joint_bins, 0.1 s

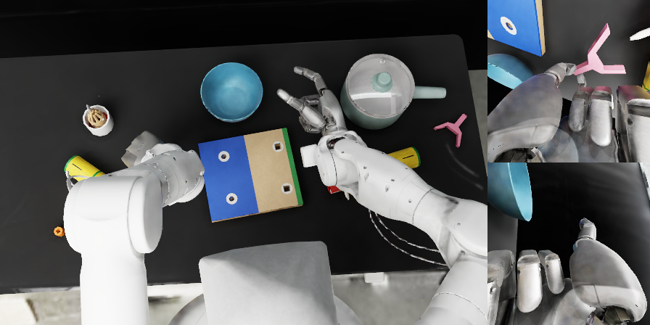R joints 71 -43 -6 80 0 -33 20, 595 -120 138, 55 83 1, -66 43 61, 95, tips -70 -37 198, -72 -152 197, -30 -76 98, -10 -80 92, 9 -86 81. L joints 121 4 -78 88 25 -39 -31, 500 178 49, 7 -12 -99, 43 90 -8, 10, tips -40 87 187, -42 104 189, -25 80 97, -5 82 91, 13 87 82. Camera 124 27 1283, 26 -3 -96, -11 -99 0

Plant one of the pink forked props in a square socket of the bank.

128 128 128 128 128 128 128 255 128 128 128 128 128 128 128 128 128 128 128 128 128 128 128 129 128 128 129 128 128 128 3 128 128 128 128 128 128 128 128 128 128 128 128 128 128 128
